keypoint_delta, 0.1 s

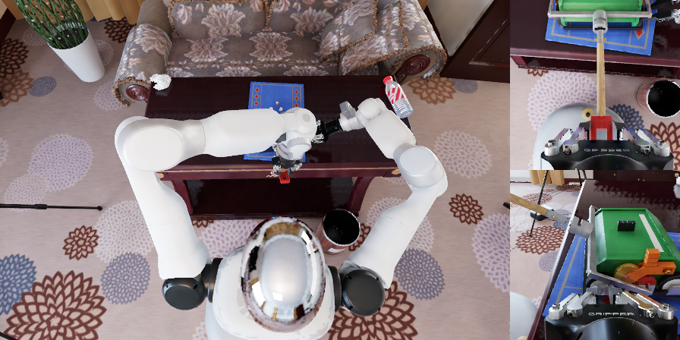R 186 1017 660, -82 57 -6, -8 0 100, 17. L 101 887 443, 0 100 7, 100 0 9, 30. Camera 1054, 0 89 46, 100 -1 0

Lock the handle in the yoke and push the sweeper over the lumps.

R500500500499500517501500483 L499502505470500497529500503
